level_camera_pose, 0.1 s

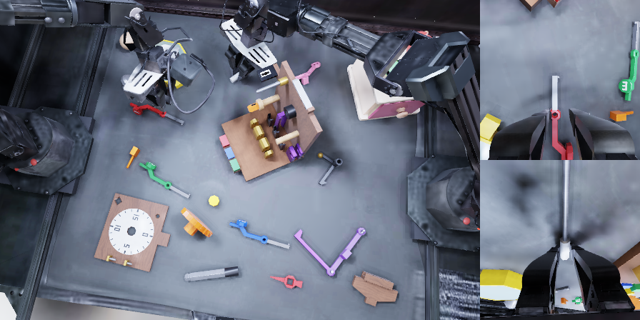R -15 706 389, -19 96 -19, 63 -2 -77, 12. L -182 658 289, 10 92 -38, -40 -32 -86, 18. Camera 718, -1 97 23, 100 1 0
R496676347481596481563498423012 L455664322510592462460468414018

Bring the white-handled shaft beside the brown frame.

R497672348478596482563500422000
